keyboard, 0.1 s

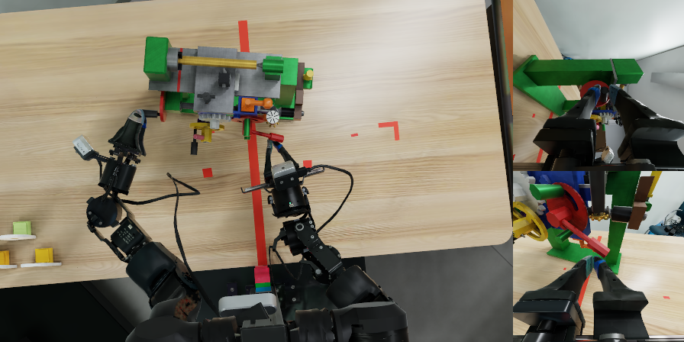R 30 1345 171, -27 19 94, 96 1 27, 0. L -222 1275 214, 33 -4 94, 0 -100 -4, 14. Camera 1470, 0 100 8, 100 0 0

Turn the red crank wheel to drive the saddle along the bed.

L> d1 f7 q1 x14
